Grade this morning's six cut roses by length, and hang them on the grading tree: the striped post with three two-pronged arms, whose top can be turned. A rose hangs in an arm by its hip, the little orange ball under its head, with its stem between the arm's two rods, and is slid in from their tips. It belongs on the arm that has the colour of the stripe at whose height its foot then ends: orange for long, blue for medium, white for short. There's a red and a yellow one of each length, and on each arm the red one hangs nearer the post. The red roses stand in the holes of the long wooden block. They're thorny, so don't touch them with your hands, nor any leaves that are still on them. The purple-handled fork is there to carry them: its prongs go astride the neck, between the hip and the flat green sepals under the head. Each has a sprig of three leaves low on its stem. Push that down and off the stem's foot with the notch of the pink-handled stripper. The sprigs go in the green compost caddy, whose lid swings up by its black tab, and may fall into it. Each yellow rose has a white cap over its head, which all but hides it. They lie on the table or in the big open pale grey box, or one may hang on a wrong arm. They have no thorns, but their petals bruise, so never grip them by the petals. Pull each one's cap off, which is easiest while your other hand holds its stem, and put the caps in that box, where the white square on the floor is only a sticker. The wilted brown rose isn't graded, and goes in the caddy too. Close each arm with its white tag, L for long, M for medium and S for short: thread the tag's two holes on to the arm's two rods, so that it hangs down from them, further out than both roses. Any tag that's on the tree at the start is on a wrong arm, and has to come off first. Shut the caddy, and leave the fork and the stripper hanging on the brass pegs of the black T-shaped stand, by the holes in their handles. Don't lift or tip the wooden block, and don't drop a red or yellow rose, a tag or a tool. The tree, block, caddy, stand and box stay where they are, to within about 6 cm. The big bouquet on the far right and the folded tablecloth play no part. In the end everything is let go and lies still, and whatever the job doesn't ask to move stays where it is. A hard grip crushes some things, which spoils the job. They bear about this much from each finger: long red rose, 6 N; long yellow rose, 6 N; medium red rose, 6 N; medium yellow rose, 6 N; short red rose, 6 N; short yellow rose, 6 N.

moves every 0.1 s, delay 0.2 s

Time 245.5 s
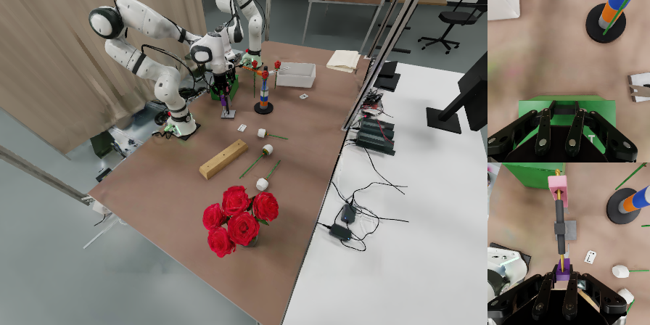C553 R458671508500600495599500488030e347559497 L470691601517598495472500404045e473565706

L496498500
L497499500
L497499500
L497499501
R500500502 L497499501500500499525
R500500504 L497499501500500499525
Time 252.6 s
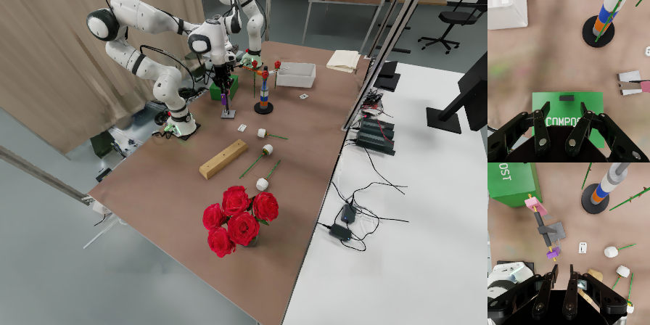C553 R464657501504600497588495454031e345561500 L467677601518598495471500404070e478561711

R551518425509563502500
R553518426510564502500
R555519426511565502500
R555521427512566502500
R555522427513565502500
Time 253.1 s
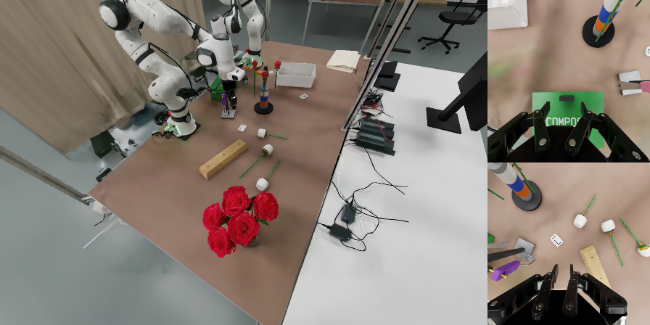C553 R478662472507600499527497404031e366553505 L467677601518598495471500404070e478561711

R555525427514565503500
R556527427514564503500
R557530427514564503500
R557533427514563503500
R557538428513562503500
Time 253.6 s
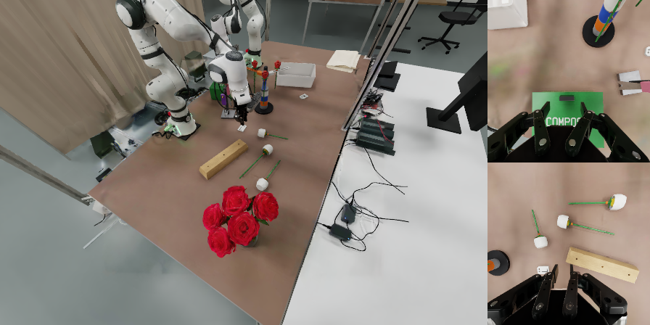C553 R493668444507600505445508417031e393550492 L467677601518598495471500404070e478561711

R557541429513562504500
R555544434513559504500
R554545437513555504500
R551545446513549504500
R548543453512545504500
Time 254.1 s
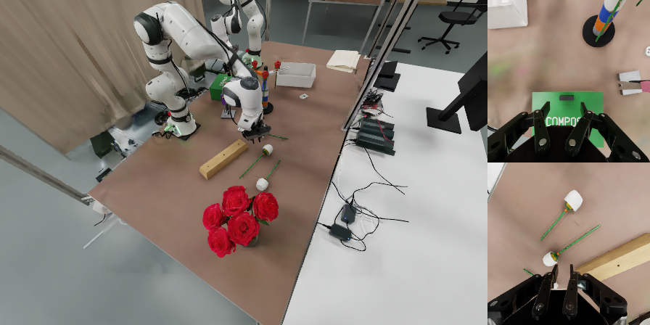C553 R509679418509599510402510485031e415558471 L467677601518598495472500404070e478561711

R543540463512538504500
R539536471511533504500
R532531479510527503500
R527527483508522502500
R521521489507516501500
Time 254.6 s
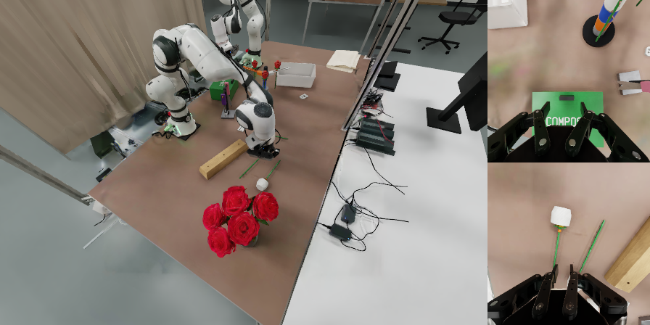C553 R522692400511598514408505538031e430572458 L467677601518598495472500404070e478561711

R516518493507512501500
R512513497506507500500
R508510499505504500500
R506509501505503500500
R505508503505502500500
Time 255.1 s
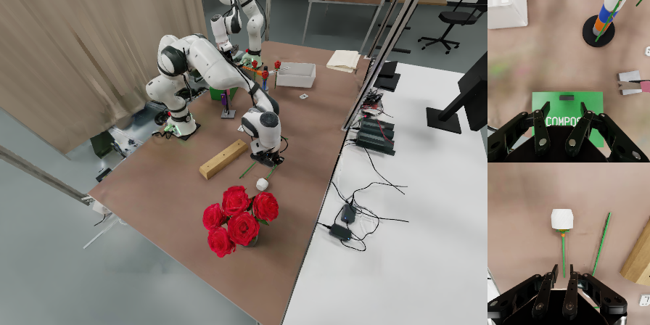C553 R528697396511598515416502554031e436578454 L467677601518598495472500404070e478561711

R504509503505502500500
R504509503505502500500
R504510503505502500500
R504510502505501499500
R504510502505501499500
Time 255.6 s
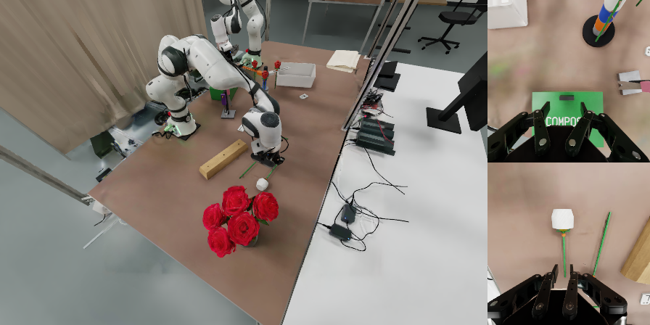C553 R528697396511598515416501554031e436579454 L467677601518598495472500404070e478561711

R504510502505501499500
R504510502504501499500
R504510502504501499500
R504510502504501499500
R504510502504501499500
R504510502504501499500
R503509501504500500500
R503507500
R502504499
hold
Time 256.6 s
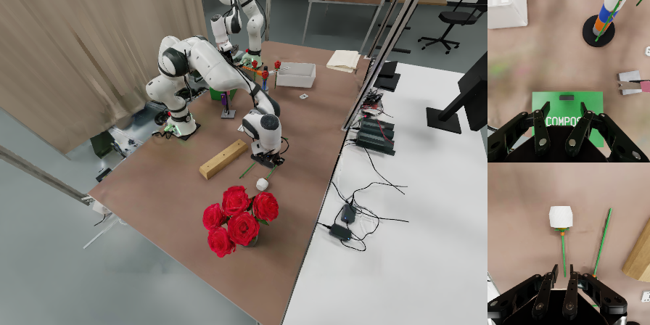C553 R529699396512598517417500556031e437580453 L467677601517598495472500404070e478561711

hold
R500498500
R499498501
hold
hold
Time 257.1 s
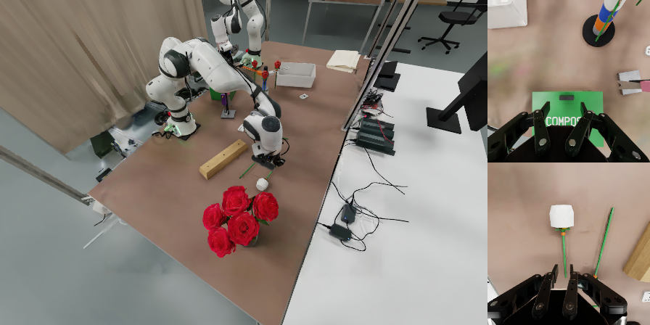C553 R529699396512598518417499556031e438581453 L467677601517598495471500404070e478561711

hold
R500505501
R501512501
R503525501500501499500
R505537501
R507540500
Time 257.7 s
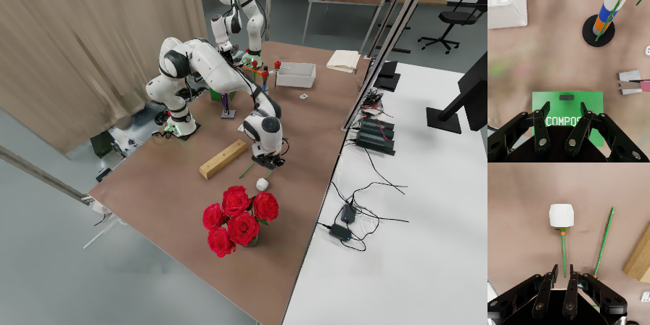C553 R529700397511597519417499555031e438582452 L467677601517598495471500404070e478561711

R508538501
R509532502
R510525502
R510518502
R509514501
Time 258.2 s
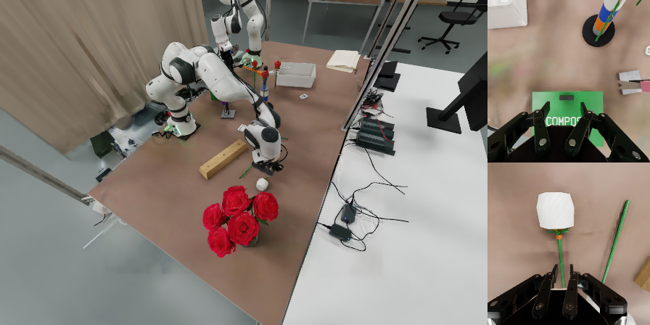C553 R529714398511597520417498556031e441588450 L467677601517598495471500404070e478561711

R508509500
R507505499
R506502499
R506501499
R505501499
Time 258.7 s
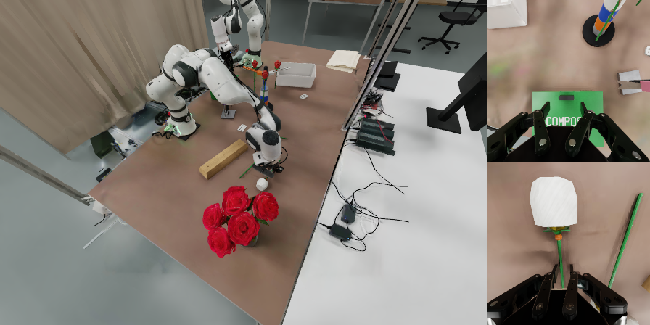C553 R530718398511597520417498556031e443591450 L467677601517598495471500404070e478561711

R505501500
R505501500
R505501500
R505501500
R505501500
R504501500
R502502501
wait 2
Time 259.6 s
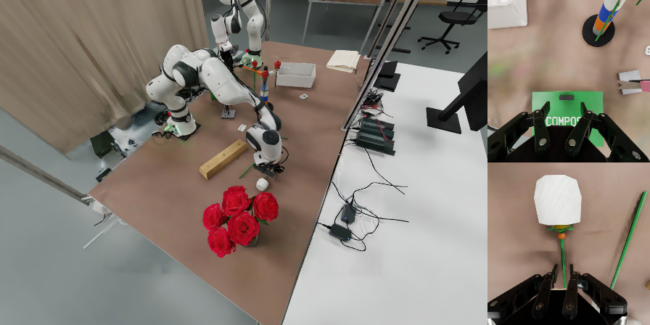C553 R532718398512597519417500556031e443591450 L466677601517598495471500404070e478561711

hold
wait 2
R499500501500501500470
R499500501500501500470
R498500501500501500471
R498500501500500501489
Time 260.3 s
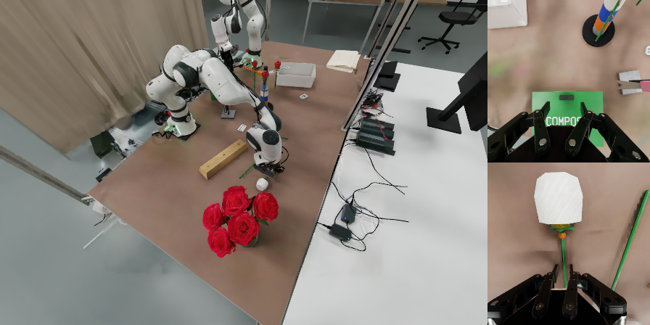C553 R532718398513597518417500556021e443591450 L466677601517598495471500404070e478561711

R498500501500500501495
R498500501500500501495
R498500501500500501495
R498500501
R498500501
R498500501
R498500501
R498500501
R498500500
R497500500
R497500500
R497500500
R497500500
R497495500
R497489500
R497474500
R497459500
R497450500
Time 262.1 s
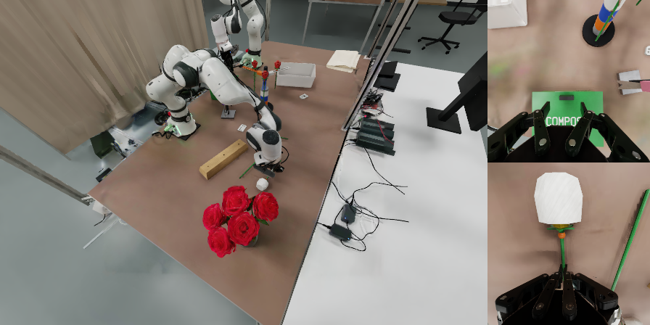C553 R532718398513597519417500556007e443590450 L466677601517598495471500404070e478561711

R497448500
R496459500
R494471501
R493484501
R493493500
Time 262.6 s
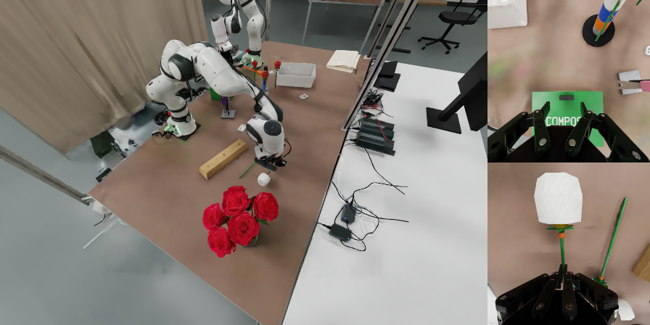C553 R533704398514597519417501556007e441585452 L466677601517598495471500404070e478561711

R494496500
R494496499
R495495499
R496494498
R496494498
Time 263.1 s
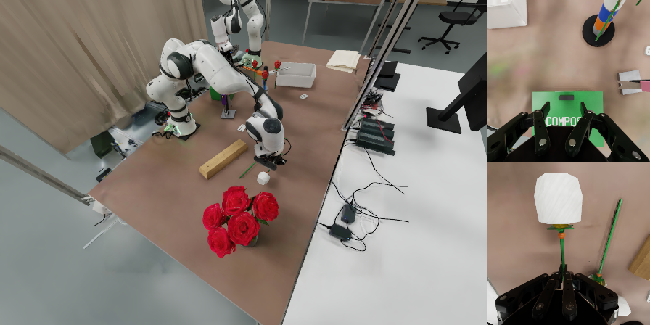C553 R533702399513597519417500556007e440583453 L466677601517598495471500404070e478561711

R496494498
R496494498
R496494498
R496494499
R497495500
R498496501
R498498501
R498499501
R498500501
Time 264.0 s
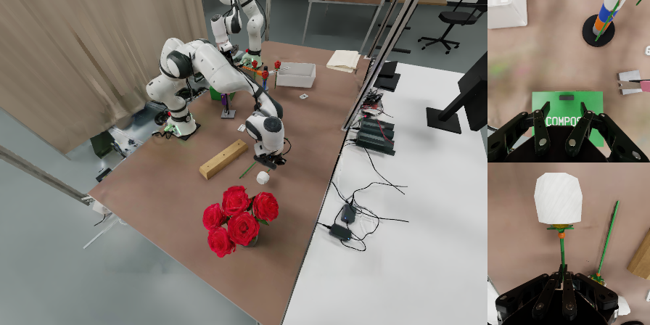C553 R532701398513597519417500556007e440583454 L466677601517598495471500404070e478561711

R498500501
hold
hold
hold
hold
hold
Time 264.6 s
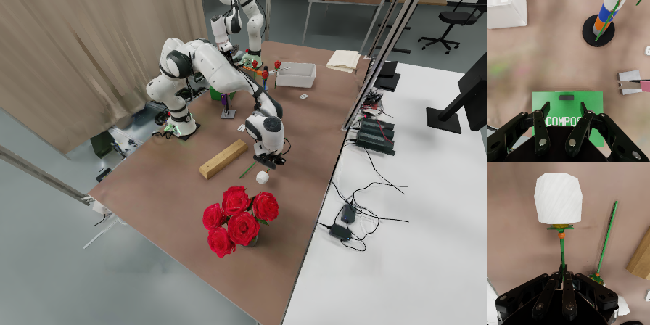C553 R532701398512598519417499556007e439582454 L466677601517598495471500404070e478561712

R499497502500497499495 L502494499499501501506
R497495505500494499495 L503489498498502502506
R494489514500484498495 L508475497495506504505
R490484522500475496495 L510463497492509506500
R486476534500462494495 L513451497489513508500
R481470542501454492495 L513447498489515509500
R476465550501445490495 L518441494486518510500
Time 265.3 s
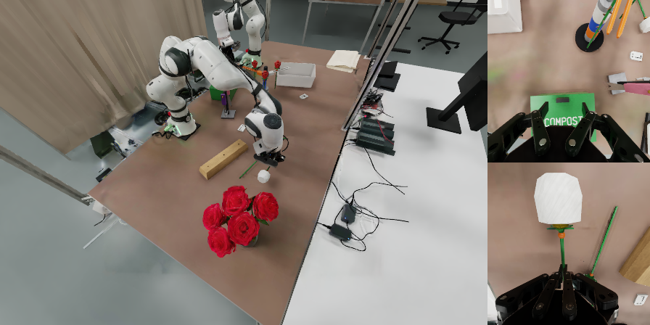C553 R530698402510598519409501543007e437579455 L469668597514598486467491406076e481559716

R472462554502439488495 L520436488484520510500
R469462556503436486495 L525433480481521509500
R468462556503435485495 L531429474479521507500
R468464556504435483495 L536432467478521505500
R469466555504435482495 L537437462478521503500
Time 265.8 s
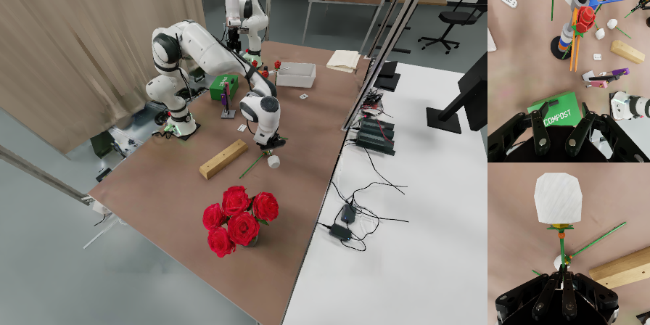C553 R522686421505596527405513471007e428568462 L478643589496593464448467421076e493554728

R471467555505435481495 L537449452480521501500
R472468556506435480495 L534460443481521500500
R474469557508436478495 L528474429484522498500
R476469557510437477495 L524487416486523497500
R477469557511438476495 L518500406488523494500
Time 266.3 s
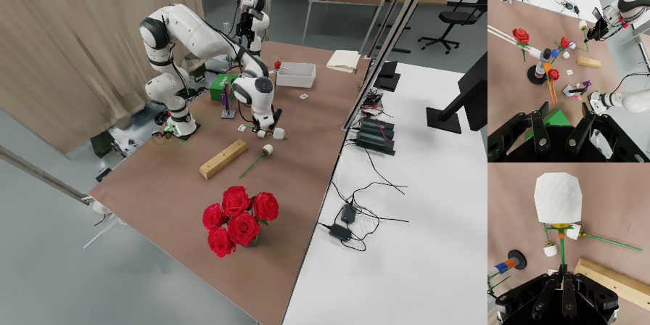C553 R510674443497594534464530412007e416558471 L496620573484579441429449451076e502552727

R477469557512439475495 L513508399489523493500
R479471556513440474495 L506513399491523489500
R479472555513442473495 L502514401492523486500
R482475551513447474495 L495510412494521484500
R485478548513451475495 L489506422494520484500
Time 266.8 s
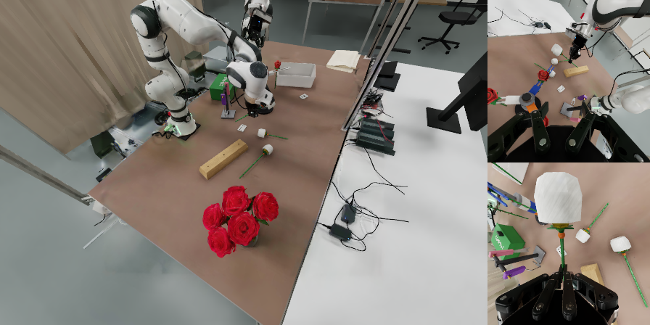C553 R499664464490591541548541422007e407553482 L505618543478572434413456481076e517551703

R489481543512458477495 L483502438496518486500
R492483539511463479495 L481500452497516487500
R496486532509470482495 L484500467499512490500
R498487527508476485495 L488501477501509492500
R502489521507483488495 L493503486502506495500
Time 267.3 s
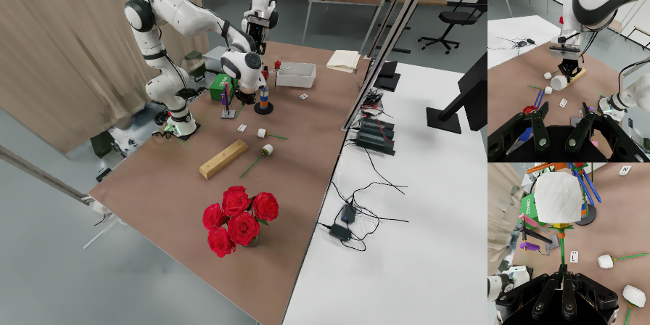C553 R490658480486588546590531469007e399550490 L502618520478571433404474504076e527559681

R504490517507487490495 L496506491502504497500
R507492512506492492495 L498508494502503498500
R508493509505495493495 L498510495503502498500
R509493507504498494495 L498510495503502499500
R510493506504499495495 L498510495503502499500
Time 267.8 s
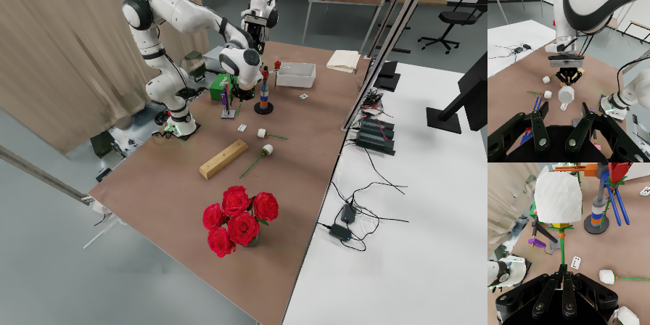C553 R488657485484587547596524489007e396550493 L500617517478571433403478509076e527561677

R510492506504499495495 L498509495503502499500
R511492506504499495495 L498509495503502499500
R511492506504499495495 L498509495503502499500
R511492506504499495495 L497509495503501499500
R511492506504499495495 L498509495503501499500
R511492506504499495495 L497508495
R509493504503499496495 L497507496
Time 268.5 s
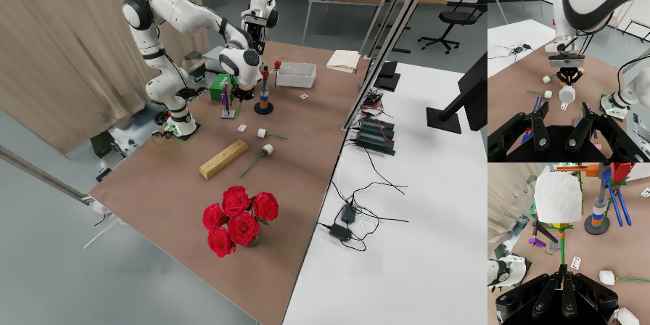C553 R488657485484586548597523490007e396550493 L500617517478571433403479510076e527562677

R507495501501500497495 L497506496
R505497499 L498505497
R504498499 L498505497
R504499499 L498505497
R504499499 L498506497
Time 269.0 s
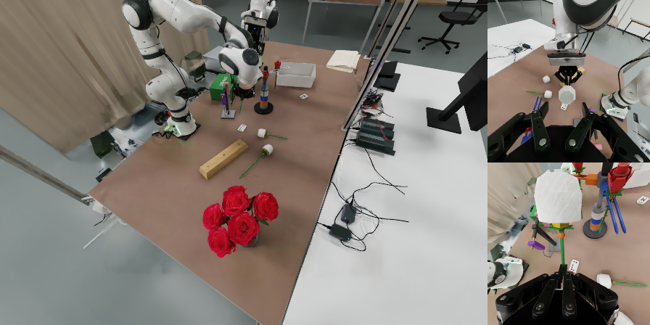C553 R489656487487586550598520491007e396550493 L500618517478571433403479510076e528562677

R504499499 L498506497
R503500498 L498505497
R503500498 L498504497
R502501499 L499503497
R501501499 L499502497
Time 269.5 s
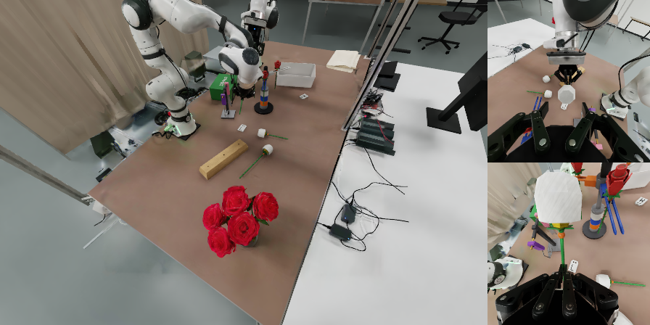C553 R490655487487586550598520491007e396550493 L500618516478572434403480510076e528562676

L499502498
R501501499 L499502499
R501501499 L499502499
R501501499 L499502499
R501501499 L497506494
L496510490502500500500
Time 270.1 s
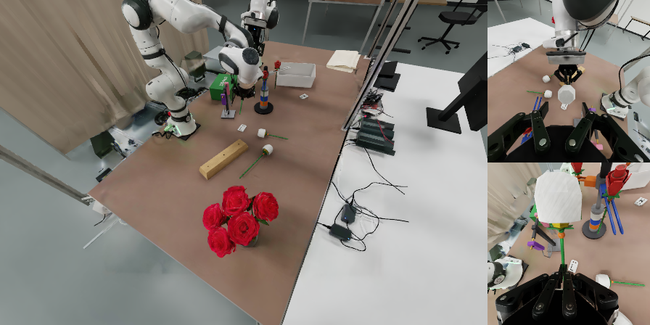C553 R490655487487586550598520491007e396550493 L500619516478572434403480510076e528563675

L494517483503499500500
L493522477503499500500
L492522476503498501500
L492520477
L494517480
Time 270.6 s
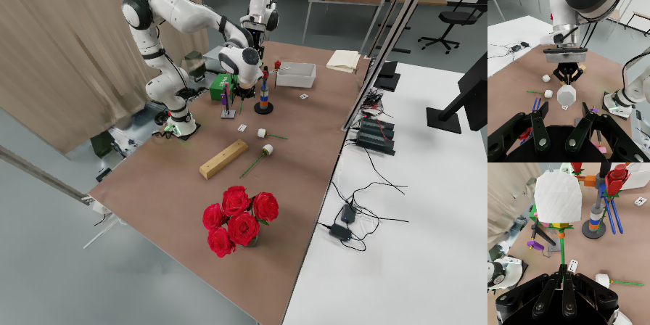C553 R490655486488586550598519491007e396550493 L499623513479574436402482511076e528565672

L495514482
L496511485
L496509487
L497505491
L498502494
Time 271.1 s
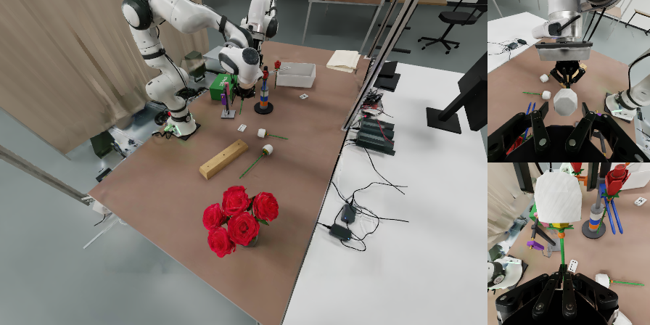C553 R490655486488586550598519491007e396550493 L497630506479574437402481511076e528571665

L499500497
L499499498
hold
hold
hold
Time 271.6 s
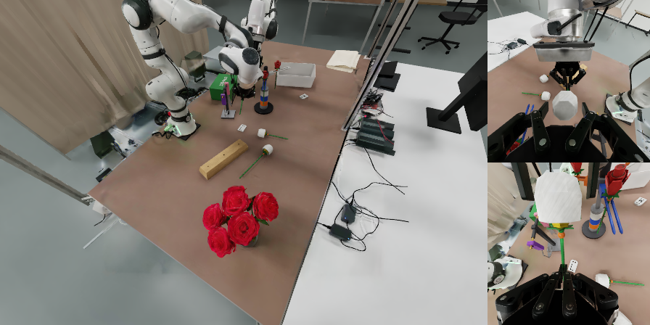C553 R490655486488586550598519491006e396550493 L497631505479574437402481510076e527573663

hold
hold
hold
hold
hold
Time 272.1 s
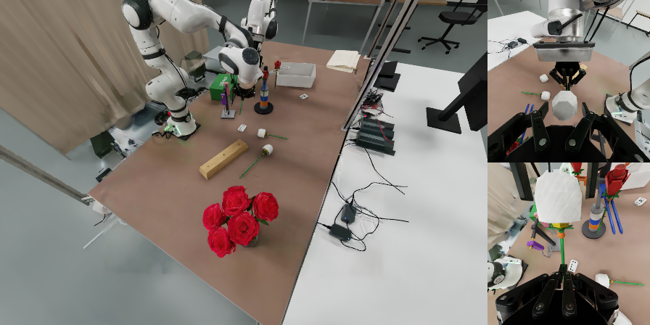C553 R490655486488586550598519491006e396550493 L496631505479575437402480509076e527573663

hold
hold
L501500501500500500486
L501499501500501500486
L501499502500501501488
L502498502
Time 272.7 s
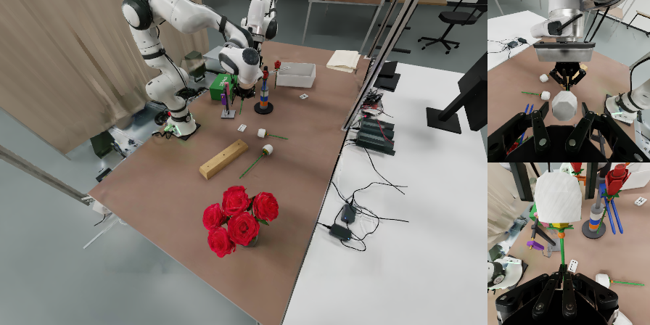C553 R490655486488586550598519491006e396550493 L496631505479575437402480509068e527573663

L502499502
L502499502
L501499502
L501499503
L501499503
L500499503
L499499503
L498499503
L498499503
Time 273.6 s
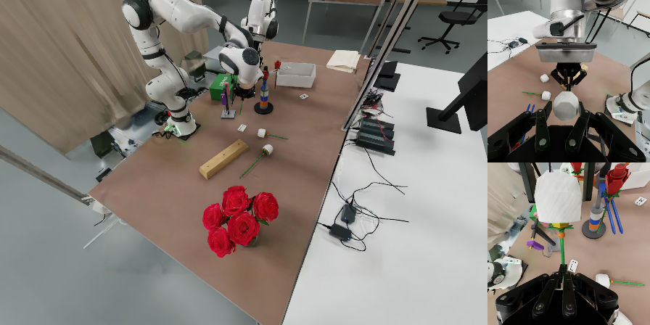C553 R490655486488586550598520491006e396550493 L497630504479574437402480508062e528573663

L499499503
L499499503
L500500503
L500501502
L499501502
L499501502
L499501502
L499501502
L499501502
L499501502
L499501502
L499501502
